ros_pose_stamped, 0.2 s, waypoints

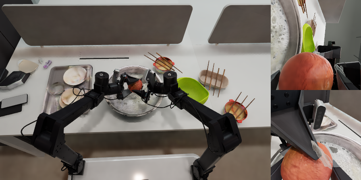R 373 24 217, 27 93 -26, 96 -27 0, 67. L 375 35 215, 41 -88 -26, 11 -24 97, 88. Camera -97 24 915, 54 1 -84, 4 -100 2
right_pose: {position: {x: 0.3732, y: 0.0243, z: 0.2171}, orientation: {x: -0.632, y: -0.478, z: -0.488, w: 0.367}}
right_gripper: {position: 0.0674}
left_pose: {position: {x: 0.3754, y: 0.0350, z: 0.2153}, orientation: {x: 0.776, y: 0.169, z: 0.132, w: 0.594}}
left_gripper: {position: 0.0878}

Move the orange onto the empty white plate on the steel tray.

right_pose: {position: {x: 0.3731, y: 0.0243, z: 0.2174}, orientation: {x: -0.631, y: -0.478, z: -0.489, w: 0.367}}
right_gripper: {position: 0.0554}
left_pose: {position: {x: 0.3754, y: 0.0350, z: 0.2153}, orientation: {x: 0.775, y: 0.170, z: 0.132, w: 0.595}}
left_gripper: {position: 0.0548}
